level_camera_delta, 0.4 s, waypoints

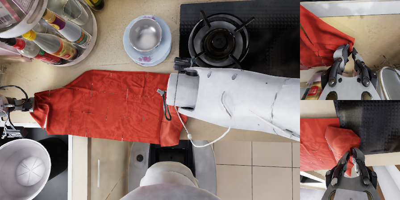R 43 667 23, 1 100 -1, 99 -1 -11, 8. L -585 675 -5, -6 100 1, -100 -6 2, 8. Camera 700, -12 99 2, 99 12 0

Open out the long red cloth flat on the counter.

R513503520501499500492 L513502503500499500492
